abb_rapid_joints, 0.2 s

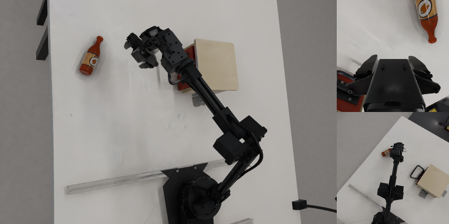R joints 27 33 -16 -7 69 -104, 389 175 84, 9 -6 -99, 73 68 2, 55. Camera 148 501 766, 11 -51 -85, -6 -86 51
MoveAbsJ [26.6,32.5,-15.5,-6.7,68.8,-104.1], vmax, fine, tool0;
g_MoveTo 55.0;

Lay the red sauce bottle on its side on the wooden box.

MoveAbsJ [30.4,35.8,-19.7,-4.1,70.4,-106.5], vmax, fine, tool0;
g_MoveTo 55.7;
